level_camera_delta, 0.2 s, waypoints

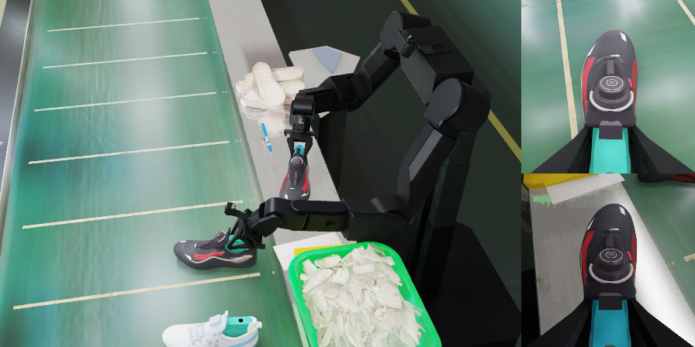R 118 1363 1685, -10 70 -71, -99 0 14, 33. L -81 1391 1353, -71 70 3, 5 1 100, 33. Camera 1449, 0 64 76, 100 0 0

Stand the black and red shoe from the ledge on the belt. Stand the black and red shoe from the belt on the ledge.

R499479500499500501467 L500470500501500502467
